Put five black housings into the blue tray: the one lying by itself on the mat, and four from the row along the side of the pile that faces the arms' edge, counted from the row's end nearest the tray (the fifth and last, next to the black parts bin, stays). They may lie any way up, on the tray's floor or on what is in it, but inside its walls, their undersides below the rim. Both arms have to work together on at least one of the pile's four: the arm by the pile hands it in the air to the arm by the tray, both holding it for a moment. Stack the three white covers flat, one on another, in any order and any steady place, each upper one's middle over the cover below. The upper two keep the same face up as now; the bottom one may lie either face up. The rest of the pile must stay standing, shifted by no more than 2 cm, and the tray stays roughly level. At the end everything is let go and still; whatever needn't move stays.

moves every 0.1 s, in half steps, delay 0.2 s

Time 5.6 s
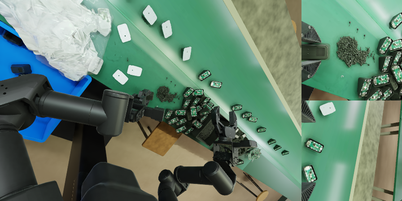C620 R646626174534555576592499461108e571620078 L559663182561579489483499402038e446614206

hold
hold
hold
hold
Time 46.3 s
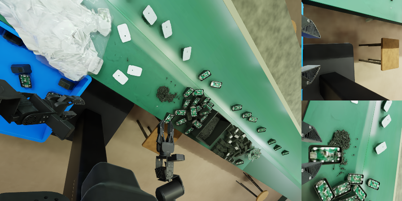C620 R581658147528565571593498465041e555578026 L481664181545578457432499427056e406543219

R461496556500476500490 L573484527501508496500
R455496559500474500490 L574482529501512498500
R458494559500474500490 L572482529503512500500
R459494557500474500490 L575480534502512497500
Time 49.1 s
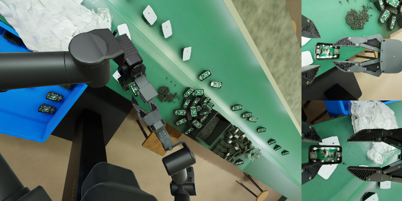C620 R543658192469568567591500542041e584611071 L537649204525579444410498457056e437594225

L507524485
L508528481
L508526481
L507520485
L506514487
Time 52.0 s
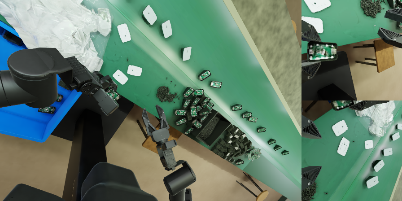C620 R559652172494566575600498510057e574598044 L510659194541577451422501437042e410569220

R526504467502518501500e486464466 L438508481500488500490
R531508458500522500500e483456461 L418512478498486503490
R518512468497512500500 L444508481498492503490
R515510468498512503500 L442510492499494504490
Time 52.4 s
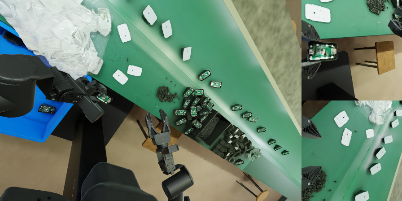C620 R564652167504565576600498497057e570592038 L499660191545577454427502432042e407554220

R526508464499518502500 L436508500500492503490
R531512455499522502500 L416512502501490506490
R519510469500514500500 L446508500499492504490
R519510469498514499500 L445508508499494504490
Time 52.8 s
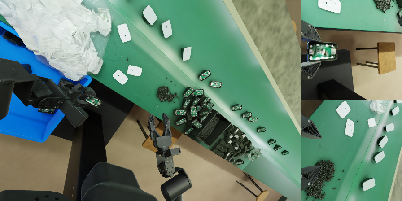C620 R569653161511565576599499486057e566586033 L488661190547577457431502428042e408543221

R527508466500520500500 L438504520502492504490
R532510457499522502500 L418510526504490508490e516458505
R521510468499514502500 L448506514502494504490e513476506
R519508469500514500500 L448506517501496506490
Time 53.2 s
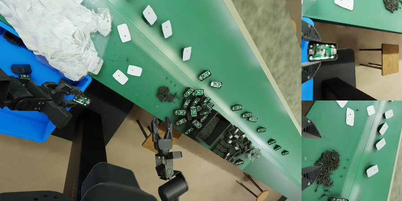C620 R574654155521564574597498474057e561582029 L477662193548578460435501424042e409536221

R526508464500518500500e479478488 L442504528502492504490
R532512457499522502500e474476487 L428508539503490505490
R518508471499514502500 L450506524502494504490
R519508469499514502500 L452510525502494504490
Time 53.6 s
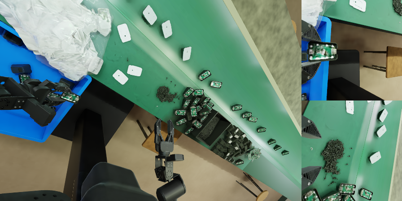C620 R580654149529563572593499463057e556578026 L466662198548580463439501421042e411532221

R527506466500518500500 L445514530502492504490
R532510457498522499500 L429522538503490505490
R518508471500514500500 L455514521502494504490
R520508472500514500500 L461528517500496503490
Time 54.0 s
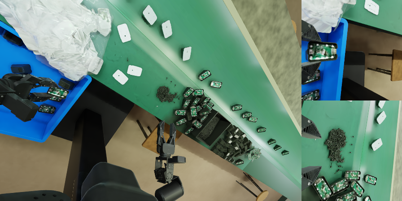C620 R585655143538563568588499452057e551575025 L456665204548581467443501418042e411533221

R529510464500518500500 L457542522502496501490
R532512457500522500500 L446552526502494504490
R519510469499514502500 L465532515
R520510472499514502500 L477542510
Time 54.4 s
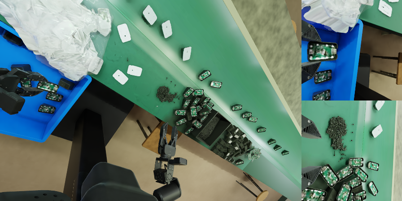C620 R590656137546562564582499442057e545573024 L448672209548582470445501416042e408539220

R529512467500520500500 L481560508
R531516458500524500500 L483572509
R518512474500514500500 L490544510
R520516475500514500500 L495544506
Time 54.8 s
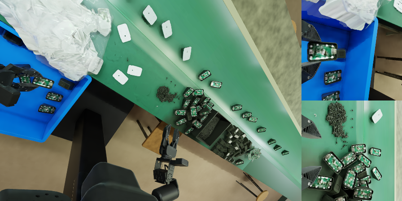C620 R595658131553562557574499433057e540574025 L444682210548583470446500416042e406549219

R524520470502518501500 L496554505
R525520469502520501500 L500556500
R517514478500514500500 L501540506
R515516484500512500500 L501532506
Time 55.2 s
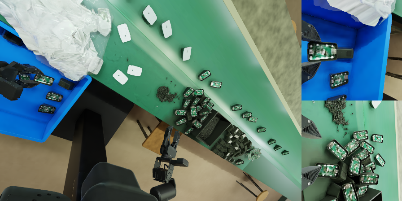C620 R599662126559562551566500425057e536575026 L443692210547583469446500416042e404560217

R512518484501512498500 L502530504
R511518486502510501500 L502526501
R506516489502508501500 L502520504
R509510492500508500500 L500516503
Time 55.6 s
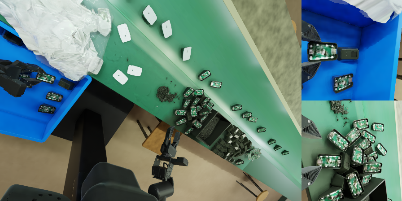C620 R602665123563562547560500420057e533578027 L443698210548583470446500416042e404566215

R506512492500506500500 L500514503
R505510494500506500500 L500514503
R503512493500506500500 L500514503
R505510494500506500500 L500514503
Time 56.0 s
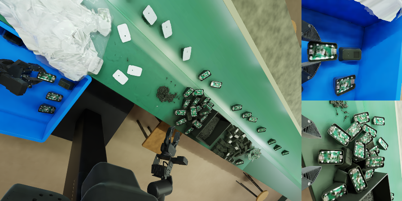C620 R604667121565561544556499417057e531580029 L443701211547583470446500416042e404570213

R502506497 L502508501
hold
hold
hold
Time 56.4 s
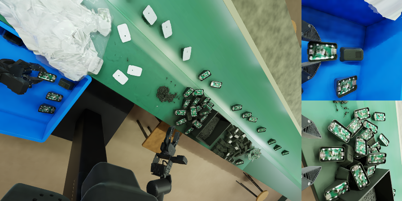C620 R605668120567561542554499416057e531582030 L443703211548583470446500416042e404572213

R514514508 L500500503500500500516
R529528518 L499500502500500500516
R537530522 L499500502500500500514
R537528524 L500498500500500500507
R529522518 L500494500
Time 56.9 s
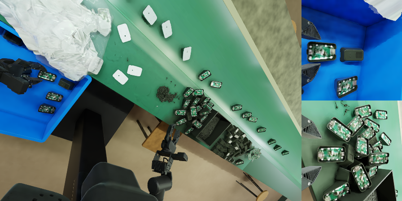C620 R608672123567562542554499416057e532586032 L443703211548583470446500416055e404572213

R522516515 L500488500
R509508507502498501460 L496482502
R503502505502498501460 L496478499
R503500500500500500460 L496476499
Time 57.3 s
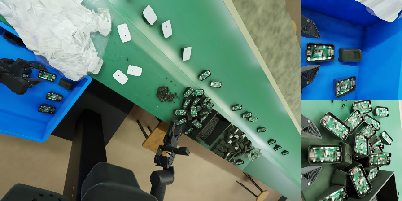C620 R613676126566561543554500416048e535591034 L444700211548582470446501416056e404570214

R501500498500500500460 L495476496
R500490497500500500460e509490492 L495460496
R498478496500500500460e509484489 L494442495
R494462498 L491424498
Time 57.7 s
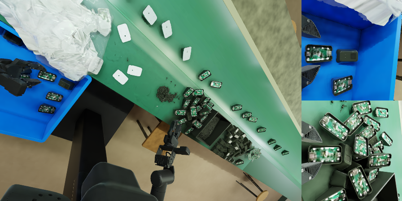C620 R613675125566562543554500416041e535590034 L444694211548582470446501416056e404562216

R493456497 L494414495
R494446495 L494408495
R492440494 L495408493
R495462496 L493446492
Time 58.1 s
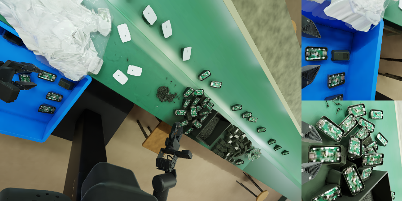C620 R612667125566561543554500416041e536586031 L444678212548582470446501416056e406548219

R497488498 L495484493
L497500495
L497500498
L497500498
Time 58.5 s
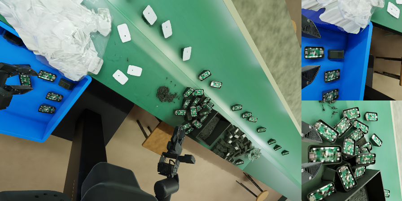C620 R611662125566561543554500416041e536583029 L444671211548583470446501416056e408539221

L497500498
L497500498
hold
hold
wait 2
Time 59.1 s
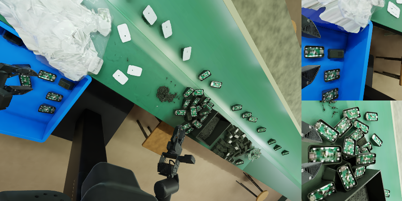C620 R611662125566561543554500416041e536583029 L443671211548583470446500416056e409539221

R483492522500496500490 L521496486498504499500
R464482545500490500490 L544492474498506499500
R472484539500492500490 L538492482
R472486539500484500490 L542490482500506497500
R463488547500474500490 L554490474500508497500
R464488545500474500490 L560486473499508494500
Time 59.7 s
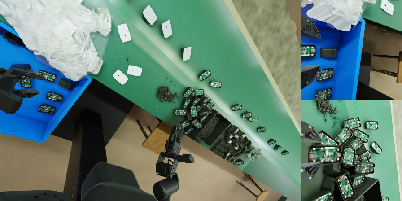C620 R606659131563562547560499420041e538583029 L450670206546582467443499418056e409537221

R462494541497476500490 L557488471498508496500
R457494545497472500490 L561488469498508496500
R458492546500474500490 L562486470498506493500
R459494544500474500490e527508504 L561486472498506496500
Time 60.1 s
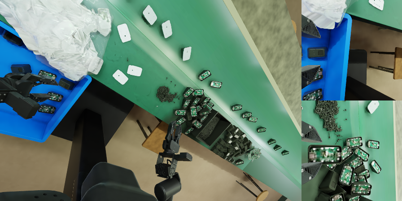C620 R597658140553563557574499433041e545583028 L461668200546581464439499421056e410536221

R456498549500472500490 L565488467498508496500
R462496544500476500490 L566486468499508494500
R459498544500474500490 L565486473498508496500
R454498548500472500490 L570484474497508495500
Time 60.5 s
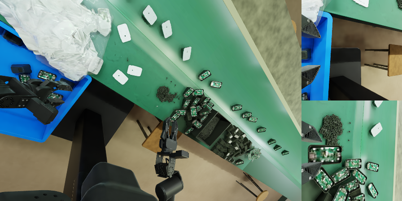C620 R589658148542564565585498447041e552584029 L472666193546579461436499424056e410538222

R459498544500474500490 L567484477498508493500
R460496547500474500490 L568484482499508494500
R457496548500472500490 L574482490501508496500
R459494544500474500490 L572482493499508494500
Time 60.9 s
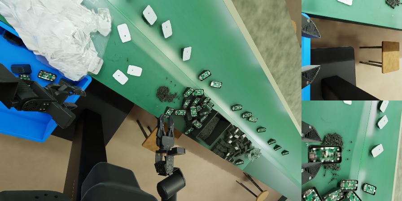C620 R580658156528565570593498464041e559587032 L484664188545578456431499427056e409543221

R459496544500474500490 L572482503501510496500
R454496551500472500490 L575482511501512498500
R461496546501476498490 L574478513502512497500
R460494547501474498490 L573478520502512497500
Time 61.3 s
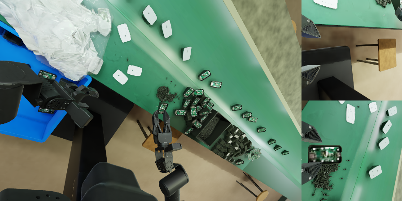C620 R571658164514566574598499482041e567592037 L496661187541578452426498433056e408553221

R455498546500472500490 L573478527502512497500
R464498545500476500490 L570478531504510495500
R464498545500474500490 L568480534502510497500
R458498549500472500490 L572480535501512498500e539604490
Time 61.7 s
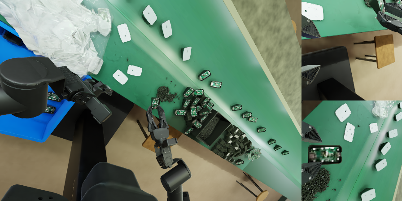C620 R563658172501567575600499500041e574598045 L509657191537578449420499440056e409569219

R464496545501476498490 L569480535502510497500e543590494
R463496547501476498490 L571478533502508497500
R461498546500474500490 L567482535504510498500
R465498544500476500490 L563482530502510497500
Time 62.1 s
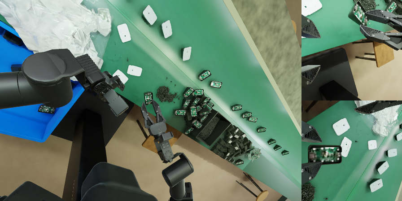C620 R554658180486567573598500519041e579604054 L520654196532578447415498447056e417585218

R482498529501486498490 L539488518
R484498526501488498490 L532490515500504500500
R481500523500488500490 L529494515500506500500
R483498525500488500490 L533492516501506498500
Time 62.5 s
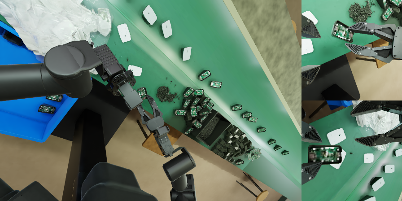C620 R548658186477568570595500531041e583608063 L529652200529579445413499452056e426593220

R485498519500490500490 L526492513
R490500515501492498490 L521492509500504500500
R492500514 L517496508
R491500511500494500490 L517496508501502498500
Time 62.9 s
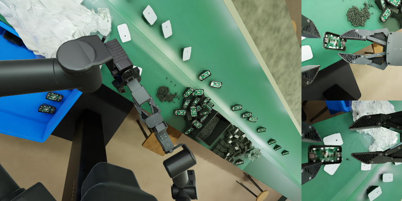C620 R545658189472568568593500538041e585609068 L534651202527579444411499455056e432595221

R490500513500494500490 L515496507501504498500
R493500512498494499490 L515496507
R493500509 L513496506
R497498507 L507496503
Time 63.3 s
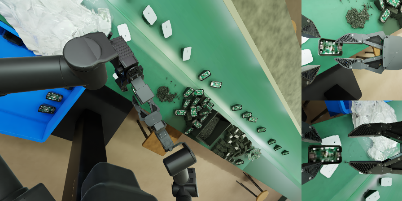C620 R543658191470568567591500541041e586610071 L536650203526579444410499456056e435596222

R498500503 L504498501
hold
hold
hold
